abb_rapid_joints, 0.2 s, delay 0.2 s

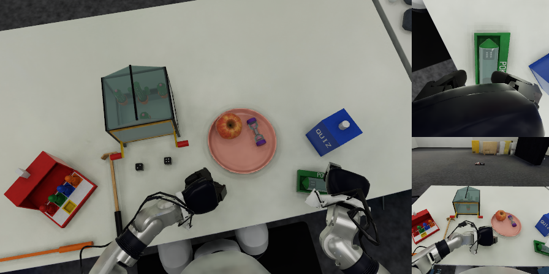R joints 28 -63 9 -39 -57 61 34, 201 -311 69, 0 -1 -100, 95 -32 1, 36, tips -20 61 131, -21 103 125, -47 35 52. L joints -23 32 -55 -3 95 -25 17, 280 -7 23, 54 -14 -83, -24 -97 1, 18, tips 20 73 130, 16 93 128, 49 36 55. Camera 181 6 755, 30 -5 -95, -18 -98 0
T_ROB_R: MoveAbsJ [28.2,-62.6,9.0,-38.8,-56.6,61.0,34.1], vmax, fine, tool0;
T_ROB_R: g_MoveTo 36.1;
T_ROB_R: Set_thumb [-20.0,61.2,131.2];
T_ROB_R: Set_index [-21.2,103.2,125.1];
T_ROB_R: Set_middle [-47.4,34.8,52.2];
T_ROB_L: MoveAbsJ [-22.7,32.4,-54.6,-2.8,95.0,-25.1,17.1], vmax, fine, tool0;
T_ROB_L: g_MoveTo 18.0;
T_ROB_L: Set_thumb [20.0,72.7,129.9];
T_ROB_L: Set_index [15.8,92.9,128.2];
T_ROB_L: Set_middle [49.1,36.2,55.3];

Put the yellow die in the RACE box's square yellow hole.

T_ROB_R: g_MoveTo 42.0;
T_ROB_R: Set_thumb [-19.9,61.9,131.1];
T_ROB_R: Set_index [-20.9,102.4,124.9];
T_ROB_L: MoveAbsJ [-24.4,40.5,-47.1,-9.5,84.4,-28.4,10.2], vmax, fine, tool0;
T_ROB_L: g_MoveTo 0.0;
T_ROB_L: Set_index [15.9,93.0,128.2];
T_ROB_L: Set_middle [49.1,36.2,55.2];
